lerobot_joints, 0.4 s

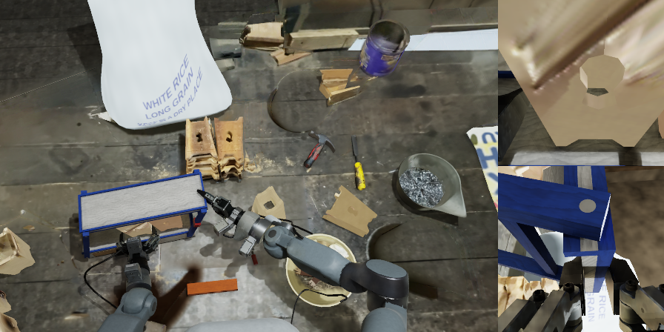R joints -25 67 -55 62 -42 3 35, 558 116 277, 59 80 0, 0 0 100, 16. L joints 67 -58 2 -70 -40 -21 -22, 512 345 117, 93 14 -33, 15 -99 0, 96. Camera 68 -4 1494, 43 -3 -90, -5 -100 1
{"right_j1.pos": -24.6, "right_j2.pos": 67.0, "right_j3.pos": -54.9, "right_j4.pos": 62.2, "right_j5.pos": -42.2, "right_j6.pos": 3.5, "right_j7.pos": 34.5, "right_grip.pos": 16, "left_j1.pos": 67.2, "left_j2.pos": -57.8, "left_j3.pos": 2.3, "left_j4.pos": -70.0, "left_j5.pos": -39.9, "left_j6.pos": -20.8, "left_j7.pos": -22.0, "left_grip.pos": 95}

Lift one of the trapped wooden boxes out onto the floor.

{"right_j1.pos": -24.5, "right_j2.pos": 67.2, "right_j3.pos": -54.9, "right_j4.pos": 62.3, "right_j5.pos": -42.2, "right_j6.pos": 3.7, "right_j7.pos": 34.4, "right_grip.pos": 3, "left_j1.pos": 67.2, "left_j2.pos": -58.5, "left_j3.pos": 1.2, "left_j4.pos": -69.7, "left_j5.pos": -39.4, "left_j6.pos": -19.7, "left_j7.pos": -21.3, "left_grip.pos": 49}
